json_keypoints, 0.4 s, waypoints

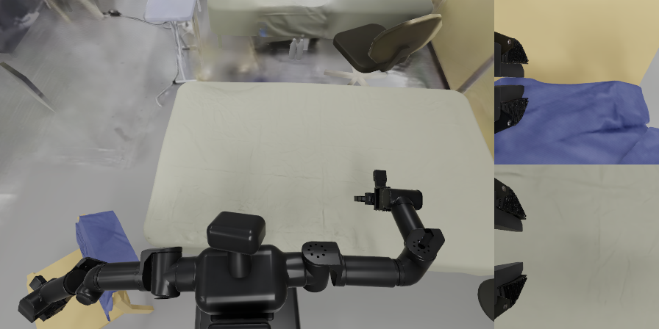R 355 -603 175, 34 -4 -94, -12 -99 0, 37. L 29 761 71, 42 -9 -90, 68 -63 38, 9. Camera -88 -34 1448, 46 0 -89, -3 -100 -2
{"right": {"points": [314.0, -597.8, 287.1, 358.7, -574.4, 174.5, 351.9, -631.1, 174.5]}, "left": {"points": [-21.1, 772.0, 179.8, 38.6, 752.1, 76.6, 19.0, 770.2, 65.8]}}

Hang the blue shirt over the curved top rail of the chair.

{"right": {"points": [313.9, -598.1, 287.1, 358.6, -574.1, 174.5, 351.7, -631.9, 174.5]}, "left": {"points": [-17.1, 768.6, 173.4, 39.0, 748.4, 68.8, 25.4, 760.9, 61.1]}}
